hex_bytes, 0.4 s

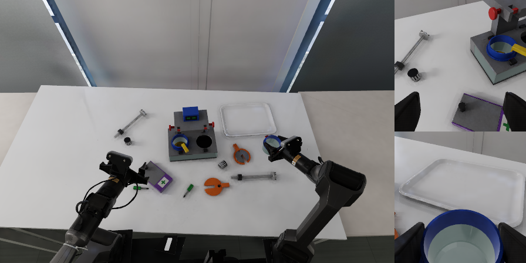R 344 880 523, -46 36 81, 88 2 48, 70. L -217 755 363, 19 52 83, 95 11 -29, 81. Camera 960, 1 84 55, 100 -1 0

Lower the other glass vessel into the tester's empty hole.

7FE7FD8018008008006BC8008008008008008002FC
